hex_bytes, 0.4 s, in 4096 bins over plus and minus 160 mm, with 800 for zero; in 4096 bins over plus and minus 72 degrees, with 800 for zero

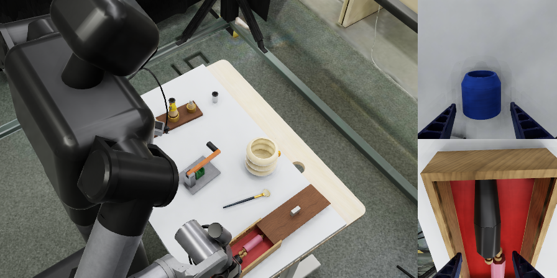R 59 1305 471, 22 96 18, -62 0 79, 48. L -226 1334 864, 21 98 -1, -8 0 -100, 55. Camera 1369, 0 83 56, 100 0 0

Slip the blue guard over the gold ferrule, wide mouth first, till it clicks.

8008008008008008008A98357F884D80556380174C
